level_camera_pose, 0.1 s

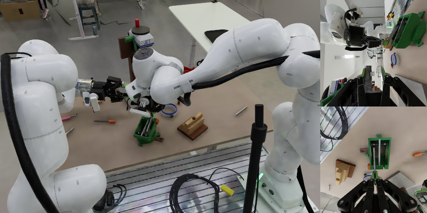R -34 721 768, 6 98 17, -95 0 32, 5. L -145 658 856, 100 -1 -9, 1 100 -1, 53. Camera 834, 0 66 75, 100 0 0
R491680442506598517405500532005 L464665464600499491501600499053

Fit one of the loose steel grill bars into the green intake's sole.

R491682442507598518405500532000
